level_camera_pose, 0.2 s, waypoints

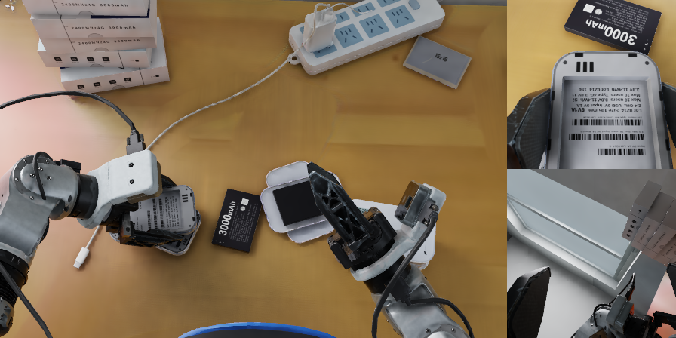R 61 563 257, -59 -41 70, 3 85 52, 72. L -103 705 274, 76 64 10, 13 -1 -99, 63. Camera 739, 0 91 43, 100 0 0
R515641314441459570503585552072 L474676319576564510513499401063

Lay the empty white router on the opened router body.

L474679318575565509514498401049
